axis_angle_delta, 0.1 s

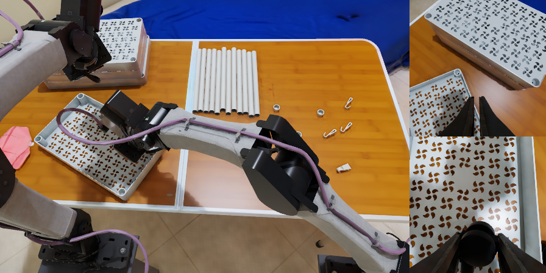R 258 268 52, 24 52 -82, 91 -41 0, 38. L 392 368 204, 51 44 -74, 67 -74 2, 5. Camera -73 2 704, 49 9 -87, 10 -99 -5

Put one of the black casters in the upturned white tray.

right position: -0.7 0.4 -1.6; rotation: 0.29 0.38 0.88 1.1; gripper: 6.0
left position: 1.5 -0.3 0.1; rotation: 0.51 -0.46 -0.73 2.2; gripper: 0.4
